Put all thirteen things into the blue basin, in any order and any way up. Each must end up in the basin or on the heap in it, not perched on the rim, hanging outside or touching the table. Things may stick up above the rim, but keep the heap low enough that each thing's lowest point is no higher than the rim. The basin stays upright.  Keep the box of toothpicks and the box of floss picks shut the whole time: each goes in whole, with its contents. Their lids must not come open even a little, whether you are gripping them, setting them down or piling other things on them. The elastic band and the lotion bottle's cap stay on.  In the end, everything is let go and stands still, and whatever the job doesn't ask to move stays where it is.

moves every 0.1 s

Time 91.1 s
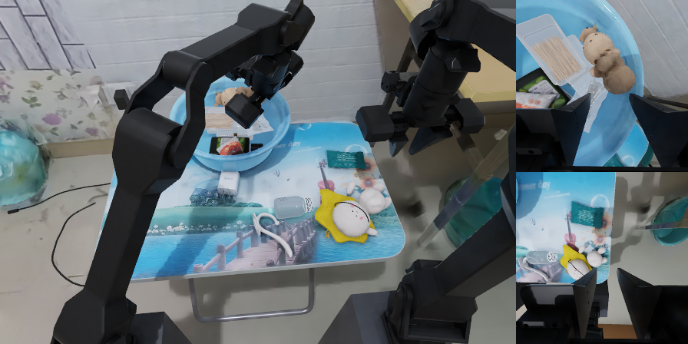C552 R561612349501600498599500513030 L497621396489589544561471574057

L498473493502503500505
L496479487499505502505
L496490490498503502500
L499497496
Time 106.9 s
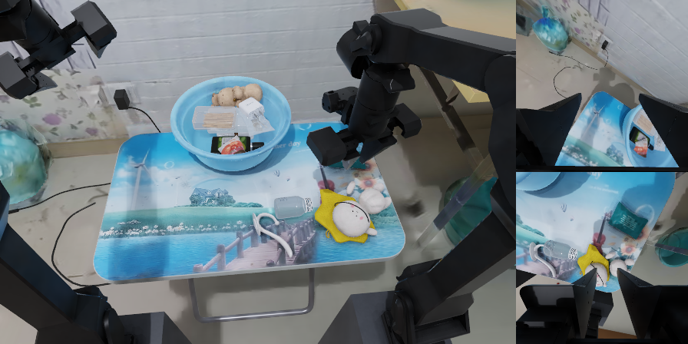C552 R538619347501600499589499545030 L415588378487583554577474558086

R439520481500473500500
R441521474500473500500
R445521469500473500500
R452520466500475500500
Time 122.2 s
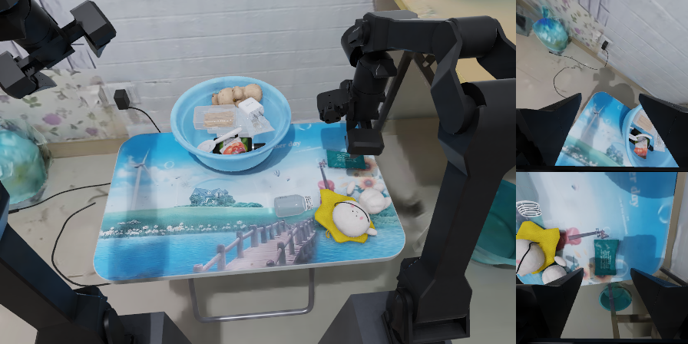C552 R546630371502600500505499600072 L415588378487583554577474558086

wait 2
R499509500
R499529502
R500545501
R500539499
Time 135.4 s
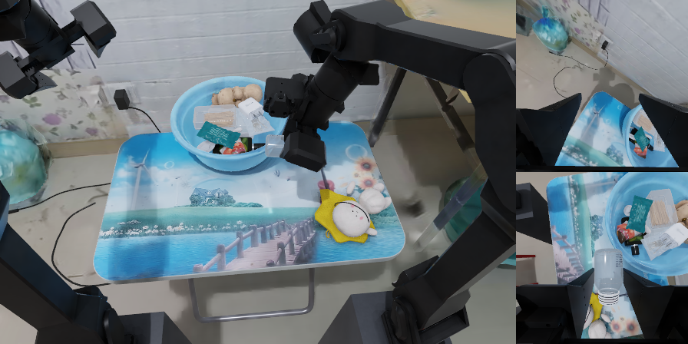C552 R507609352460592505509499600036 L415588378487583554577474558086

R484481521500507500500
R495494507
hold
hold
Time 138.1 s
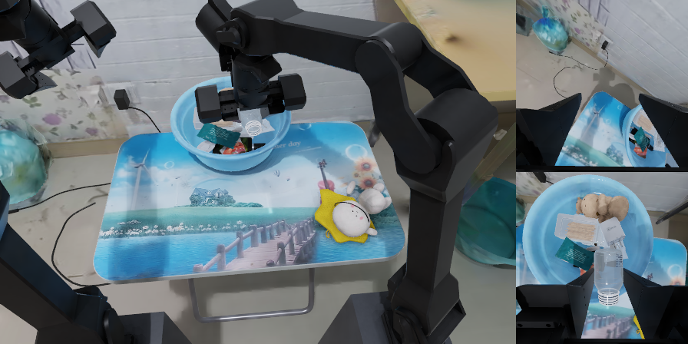C552 R492612372497593535598497518036 L415588378487583554577474558086

R495500506504514502500
R495500505503511503500
R497500503502508502500
R498500501501505501500
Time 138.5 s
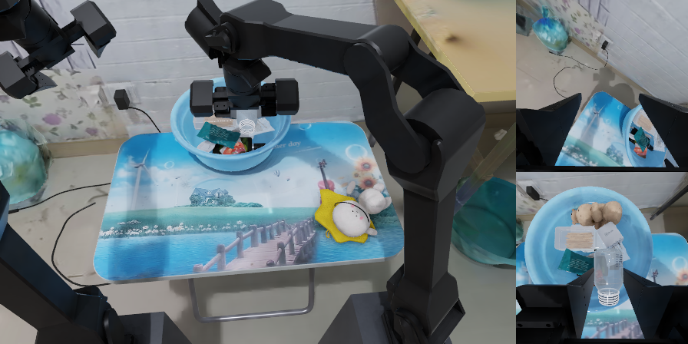C552 R491612374499592539600499504036 L415588378487583554577474558086

hold
hold
hold
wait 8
R499512501
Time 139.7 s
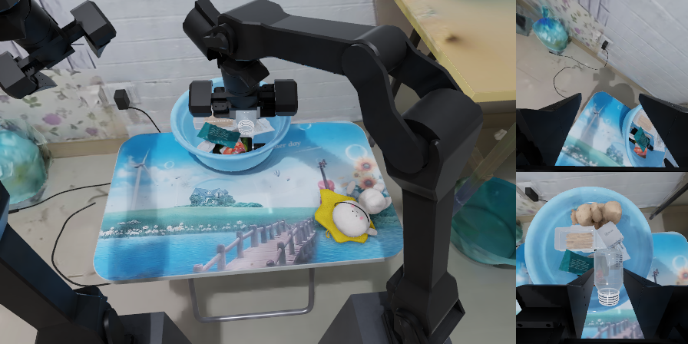C552 R490613373500592540600499503036 L415588378487583554577474558086

R499534502
R501541500
R501524499
R500505499
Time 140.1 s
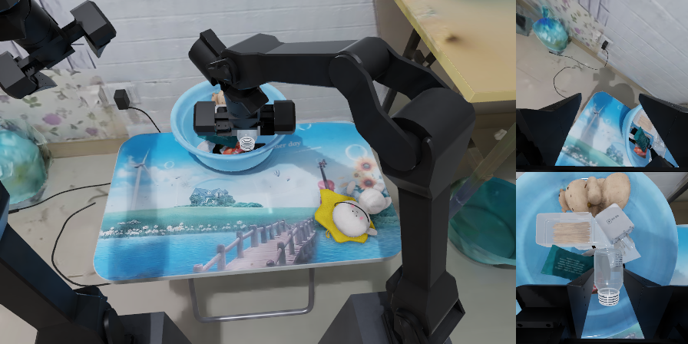C552 R490624374500592539600499502036 L415588378487583554577474558086

hold
hold
hold
hold
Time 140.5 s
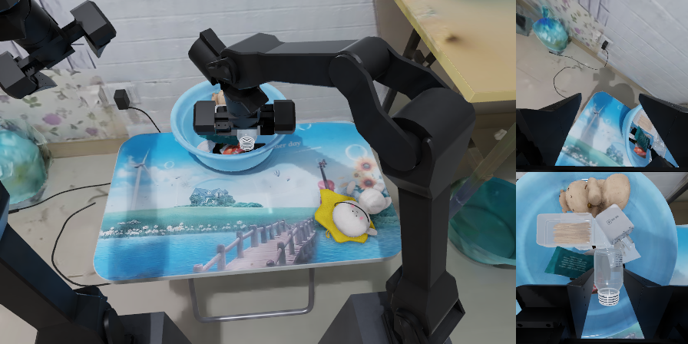C552 R490624374500592539600499502036 L415588378487583554577474558086

R500502500
R501504500
R501504500
R500505500
R500505500
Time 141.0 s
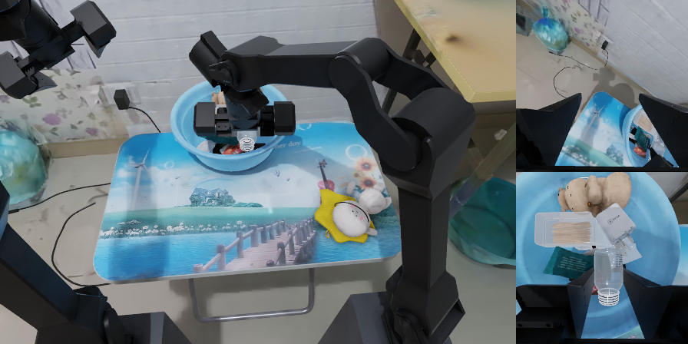C552 R490625374500592540600499502036 L415588378487583554577474558086

R500505500
R500503500
hold
hold
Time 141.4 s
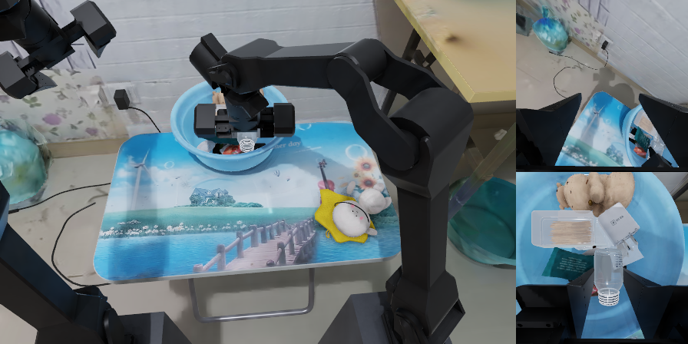C552 R490626374500592540600499502036 L415588378487583554577474558086

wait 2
R500500499500500500515
R500500499500500500515
R500499500500500500510
hold
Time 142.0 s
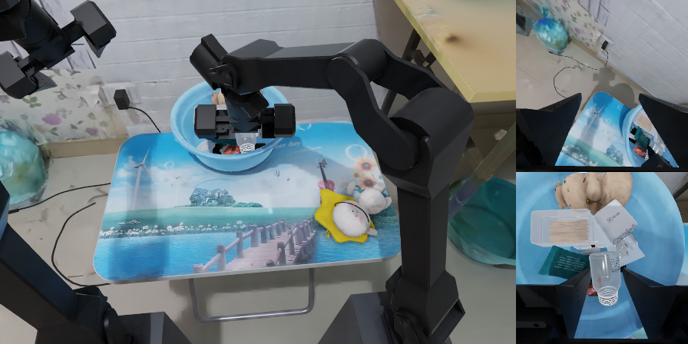C552 R491626374500592539600499502050 L415588378487583554577474558086

R500485500
R500471500
R510465490496498500534
R521467481492496499534
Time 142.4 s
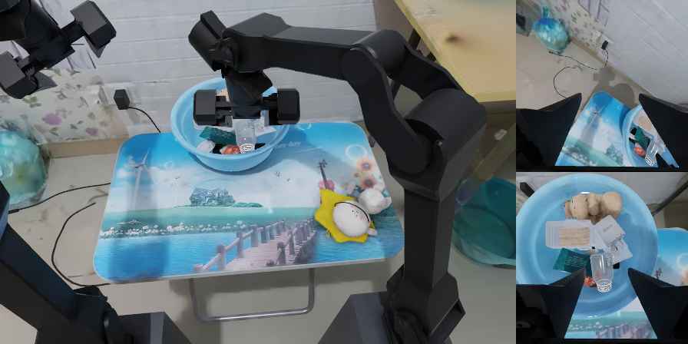C552 R493616372500593536600499503075 L415588378487583554577474558086

R516481486494497499521
R505493496
hold
hold
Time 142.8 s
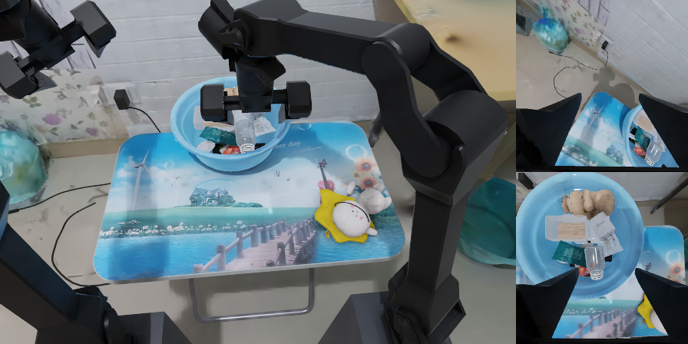C552 R496612369499594533600499506086 L415588378487583554577474558086

hold
R505501498499500500500
R517504493496499498500
R534507485494498497500
R548510477492497496500
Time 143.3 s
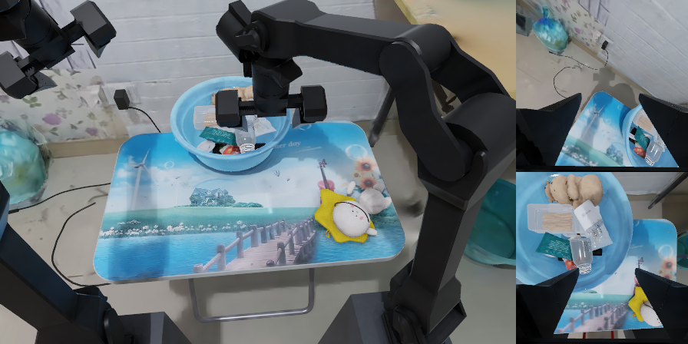C552 R505614365502596527600496507086 L415588378487583554577474558086

R557513467489496497500
R559516460488496497500
R558519452487495498500
R551520449488495500500
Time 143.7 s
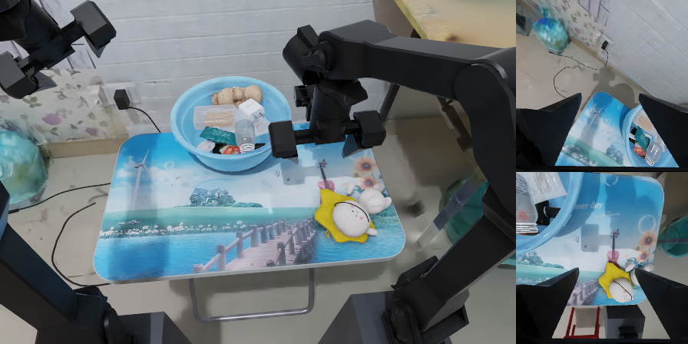C552 R529621349504599511599494514086 L415588378487583554577474558086

R543521449488496501500
R532519454490497502500
R523515463493498502500
R512509477496498502500
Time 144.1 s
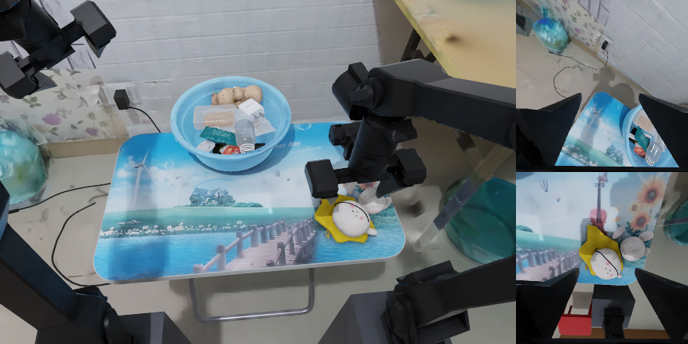C552 R541627333502600499598499518086 L415588378487583554577474558086

R505504490
R501500499
hold
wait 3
R500508500
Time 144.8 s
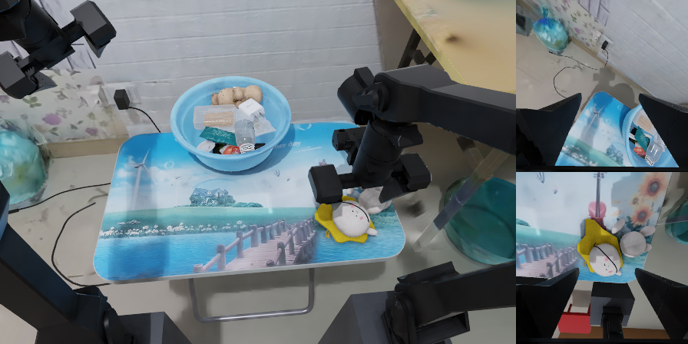C552 R542628332501600498598499518086 L415588378487583554577474558086

R499526501
R499540500500499500500
R500535498
R500516499
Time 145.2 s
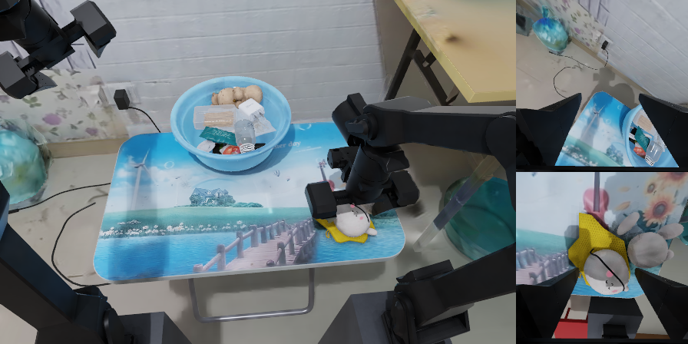C552 R542640332501600499598499519086 L415588378487583554577474558086

R500504500
hold
hold
hold
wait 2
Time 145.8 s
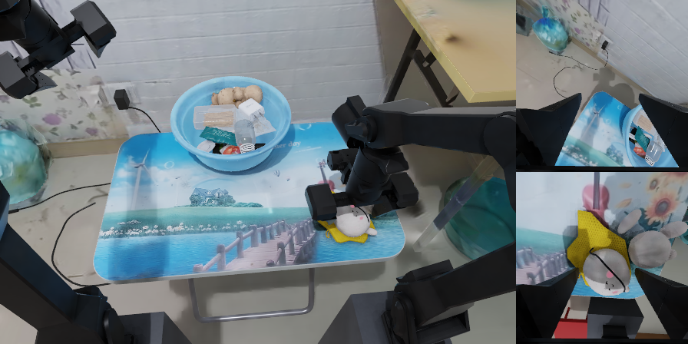C552 R542640331501600498598499519086 L415588378487583554577474558086

R500499500500499500461
R500498500500499500461
R500499501500500500476
R500499500500500500495
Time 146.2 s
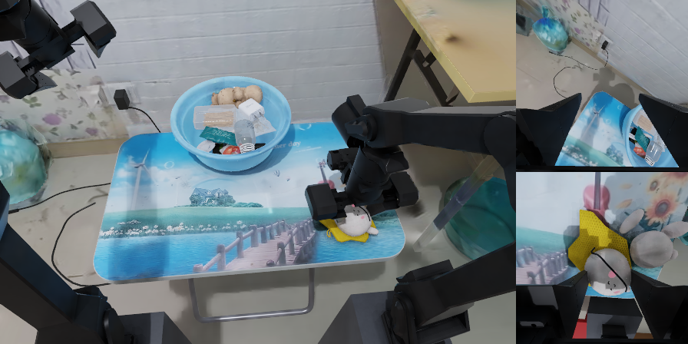C552 R542640331501600498598499520051 L415588378487583554577474558086

hold
R500499501501500500495
R500478500501500500505
R500458498
R495457503502498502500
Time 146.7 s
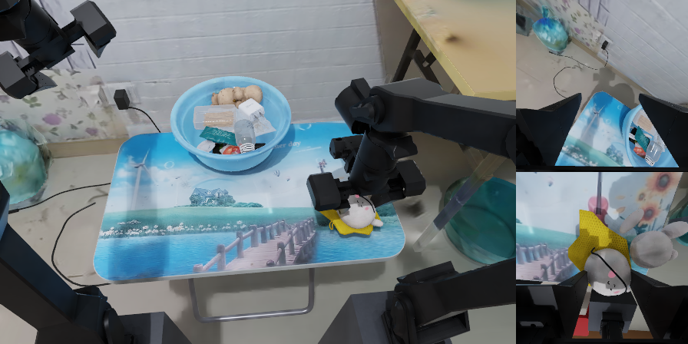C552 R542630332501600499598499520051 L415588378487583554577474558086

R490468506504496503500
R485477512505496503500
R481480513505496503500
R487489509503498502500
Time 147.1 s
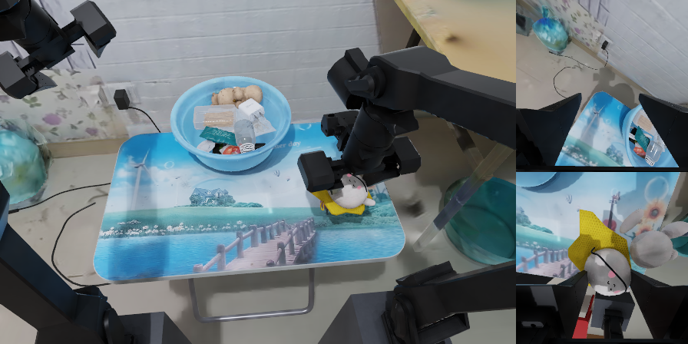C552 R536621336497600505597502526051 L415588378487583554577474558086

R496496503
hold
hold
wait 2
R498499502
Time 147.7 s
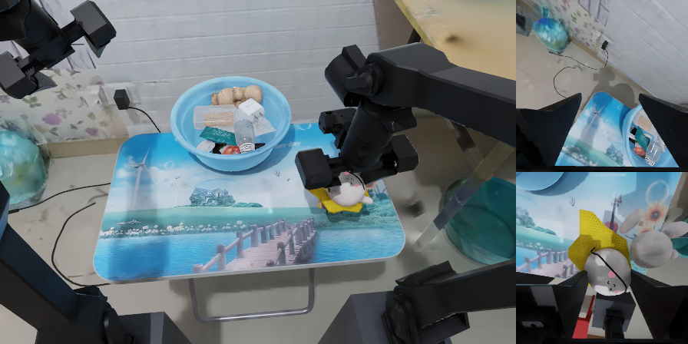C552 R535620336496600505597502526051 L415588378487583554577474558086

R495496508501499500500
R489492516502498501500
R483487524503498501500
R476485529503498501500
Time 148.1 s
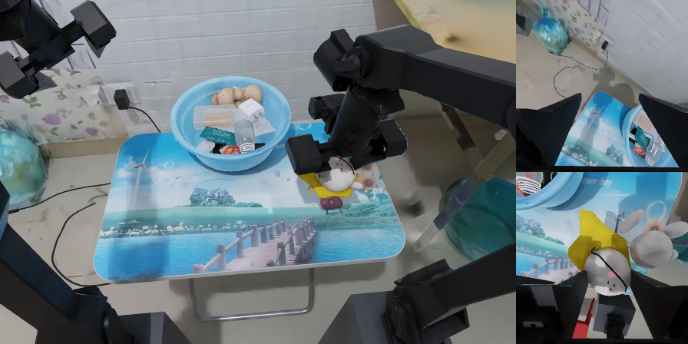C552 R530617343495600508596503528051 L415588378487583554577474558086

R471484535504497502500
R466483538504497502500
R461483539505497502500
R456486539505496502500
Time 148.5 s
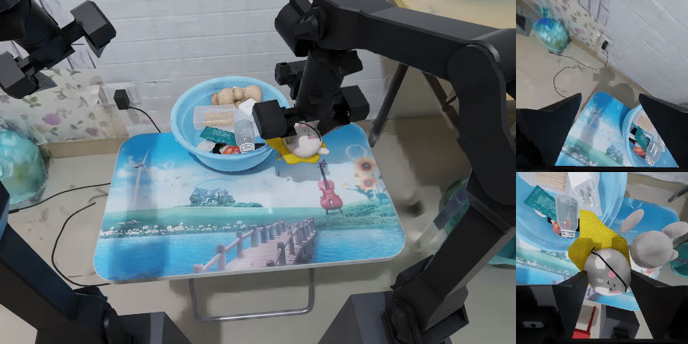C552 R515611358492599513594504533051 L415588378487583554577474558086

R453488538505496503500
R451491534504496503500
R450493531505496503500
R452496526504497504500
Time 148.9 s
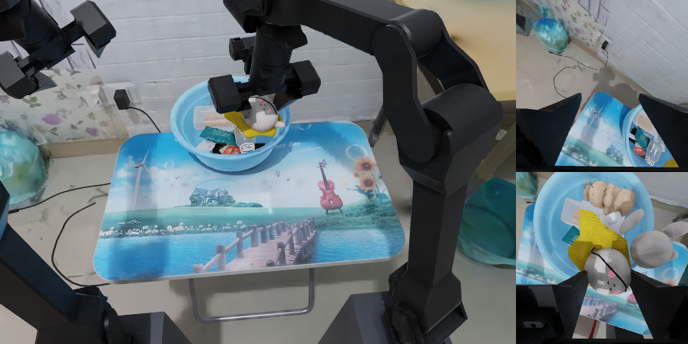C552 R495608371487597519592505538051 L415588378487583554577474558086

R454498522504497504500
R458500518503497503500
R463501514503497502500
R469502509502498502500
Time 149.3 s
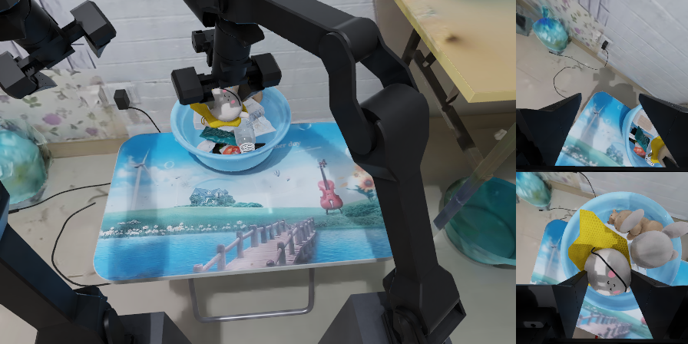C552 R478608377482596522590507542051 L415588378487583554577474558086

R477501506502498502500
R487502504
R495501501
hold
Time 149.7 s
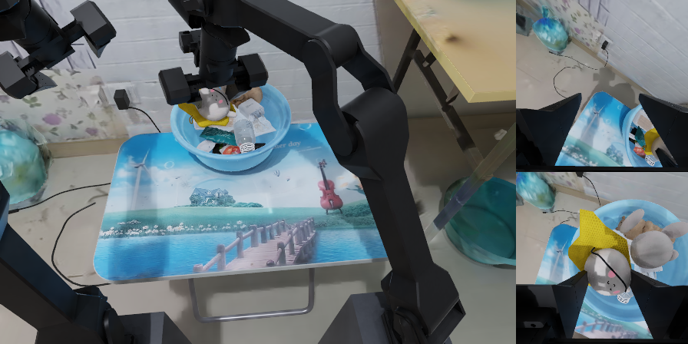C552 R474609378480595523590508543051 L415588378487583554577474558086

hold
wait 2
R500510500498500498500
R500528500494500495500
R500534500493500495500
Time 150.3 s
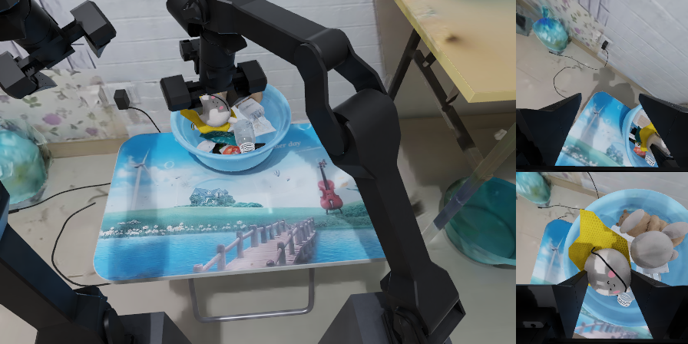C552 R474613378483597520590507543051 L415588378487583554577474558086

R501519500496500497500
R500504500
hold
hold
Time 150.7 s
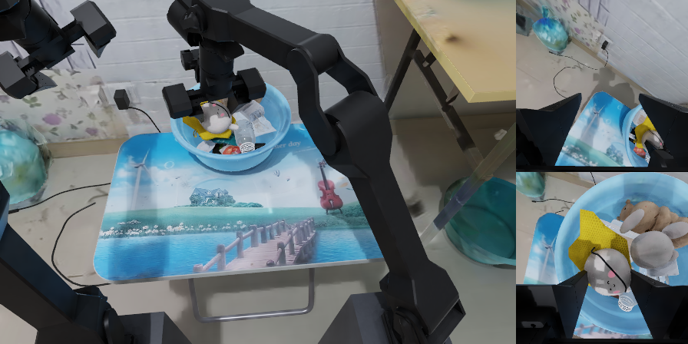C552 R474618378486598516590506543051 L415588378487583554577474558086

hold
hold
R500502500
R501504501
R500504500
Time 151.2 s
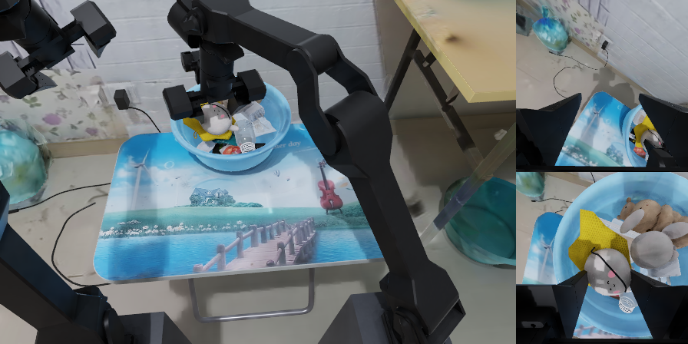C552 R474619378486598516590506543051 L415588378487583554577474558086

R499503500
R500504500
R500503500
R500504499
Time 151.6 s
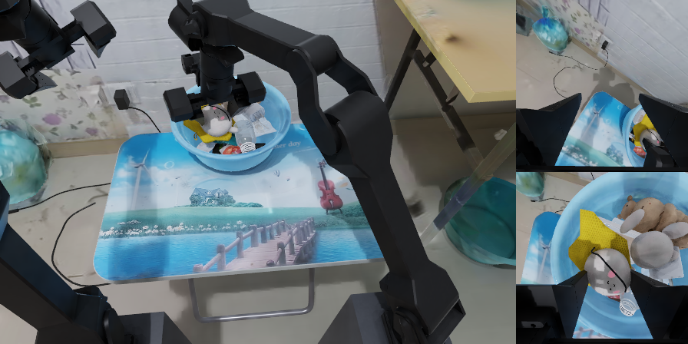C552 R474621379486598516590506543051 L415588378487583554577474558086

R500504499
R501505500
R500500500
R500500500
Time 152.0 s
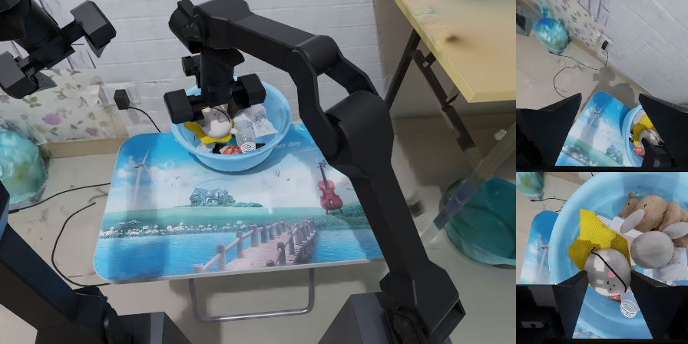C552 R474621378486598516590506543051 L415588378487583554577474558086

hold
hold
R500500499500500500524
R500499500500500500524
